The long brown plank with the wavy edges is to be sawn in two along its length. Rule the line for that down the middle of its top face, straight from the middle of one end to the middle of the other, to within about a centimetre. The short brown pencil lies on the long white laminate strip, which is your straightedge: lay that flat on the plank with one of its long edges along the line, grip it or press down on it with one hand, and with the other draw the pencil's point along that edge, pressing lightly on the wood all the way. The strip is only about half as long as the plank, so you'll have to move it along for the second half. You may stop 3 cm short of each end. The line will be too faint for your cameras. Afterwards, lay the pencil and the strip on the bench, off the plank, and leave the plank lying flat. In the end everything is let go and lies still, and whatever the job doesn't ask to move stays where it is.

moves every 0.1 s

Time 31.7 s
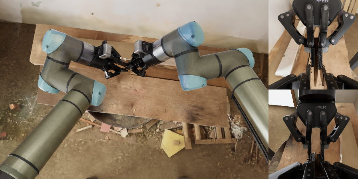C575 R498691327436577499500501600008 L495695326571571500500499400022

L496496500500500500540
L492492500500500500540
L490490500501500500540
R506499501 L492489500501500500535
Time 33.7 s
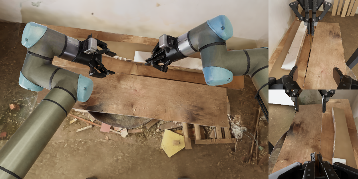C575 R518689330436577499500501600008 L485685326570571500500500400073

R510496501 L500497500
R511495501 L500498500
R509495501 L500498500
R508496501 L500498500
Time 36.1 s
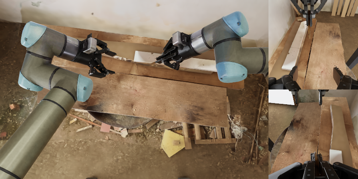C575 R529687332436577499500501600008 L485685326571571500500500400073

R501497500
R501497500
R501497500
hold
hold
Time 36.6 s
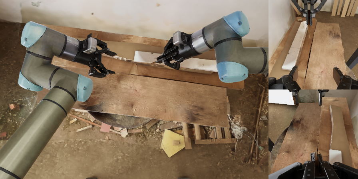C575 R529686332436577499500501600008 L485685326571571500500500400073

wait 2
L503504505500501501500
L512517520500502503500
L524537539500503507500
L537558552500504511500
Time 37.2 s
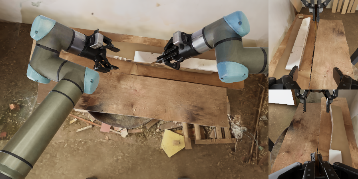C575 R529686332436577499500501600008 L490692335567574499498500400073

L543572556500506513500
L544580553500507513500
L540579545500507512500
L532569532500505510500
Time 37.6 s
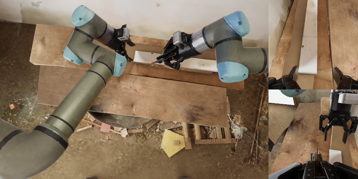C575 R529686332436577499500501600008 L504718354555584495490500400073

L521547519500503507500
L510524507500502503500
L504509501
L502504498
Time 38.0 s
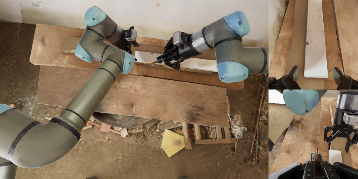C575 R529686332436577499500501600008 L507726357551586494488500401073

L502503498
L502503498
L502503499
L501502499
hold
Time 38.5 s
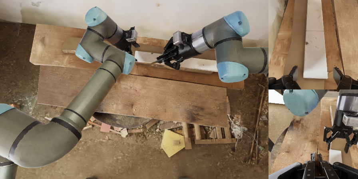C575 R529686332436577499500501600008 L507727357551586493488499401073

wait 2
L500502499
L500504499
L500505499
L500504499500499500500
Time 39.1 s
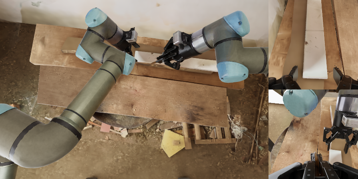C575 R529686332436577499500501600008 L508728357551586493488500401073

L500505498
L500505498
L500503499
L500503500
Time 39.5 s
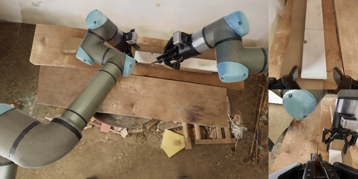C575 R529686332436577499500501600008 L508729356551586494489499401073

L500503500
L500503500
L500504500
L499505500
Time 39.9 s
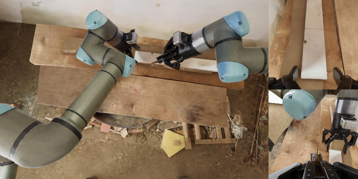C575 R529686332436577499500501600008 L508730356551586494489500401073

L499505500
L499505500
L499504500
L499505500
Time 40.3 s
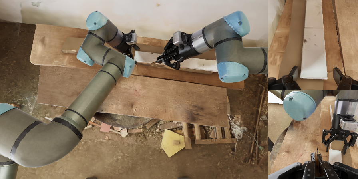C575 R529686332436577499500501600008 L508731356551586494489499401073

L499504500
L500504500
L500503500500500501460
L499502500500500501460
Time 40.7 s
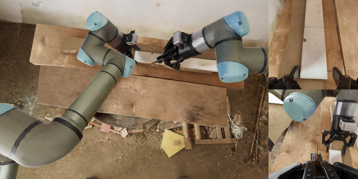C575 R529686332436577499500501600008 L508732356551586494489499401062

L499502500500500500460
L500501500500500500460
L500500500500500500460
L499500501500500500460
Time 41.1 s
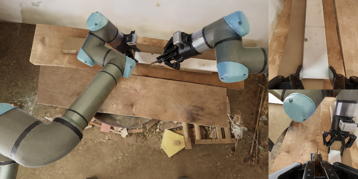C575 R529686332436577499500501600008 L508732356551586494489499401054

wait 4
L499501500
hold
hold
hold
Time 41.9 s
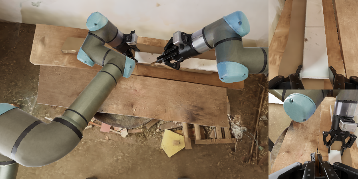C575 R529686332436577499500501600008 L508732356551586494489500401055

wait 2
R499501501501500500492
R499503504503497499492
R498506508506493499492
R497510513509489498492
R496515517512486498492
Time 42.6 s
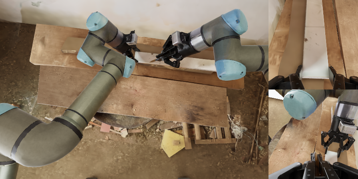C575 R528688335437578500491492599008 L508732356551586494489500401055

R495517521515483498492
R494520523517480498492
R494522525518477497492
R493524526519476496492
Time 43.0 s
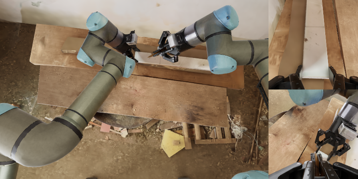C575 R526694343440580502466472590008 L508732356551586494489500401055

R493526527519474496492
R492527527520474496492
R492528527520473496492
R491529526520474496492
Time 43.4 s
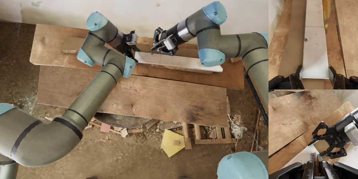C575 R524702353443582503439454564008 L508732356551586494489500401055

R491529525519475496492
R491528523517476496492
R492526520516477496492
R493525518514479497492
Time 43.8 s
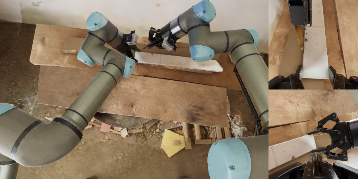C575 R521711361445584505422447532008 L508732356551586494489500401055

R494523514512482497492
R494519512510485498492
R495515508508489498492
R497511505505493499492
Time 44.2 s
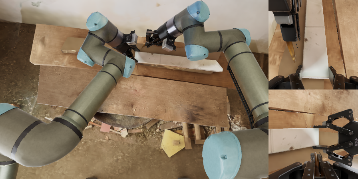C575 R519716365447584506416446511008 L508732356551586494489500401055

R498506502502497499492
R499504501
R499504499
R500504499
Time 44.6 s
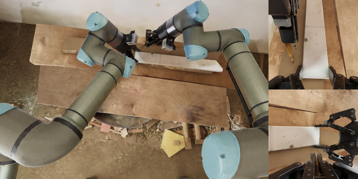C575 R519717366447585506416447509008 L508732356551586494489500401055

R500504499
R500503499
R500503499
R500502500
hold
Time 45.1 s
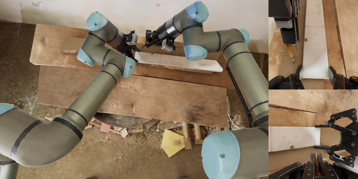C575 R519718365447585506416447509008 L508732356551586494489500401055

hold
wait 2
R499500499
R499501498
R499501498
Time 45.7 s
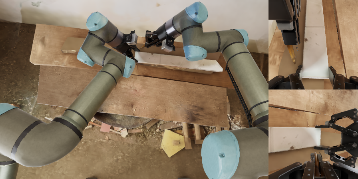C575 R519719365447585505416447509008 L508732356551586494489500401055

R499501498
R499499498
R499500497
R500499498
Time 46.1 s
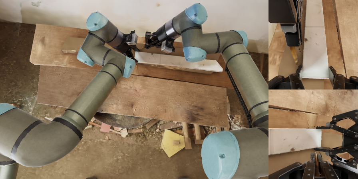C575 R519719364447585505416447509008 L508732356551586494489500401055

R499499498
R499498499
R499499498
hold
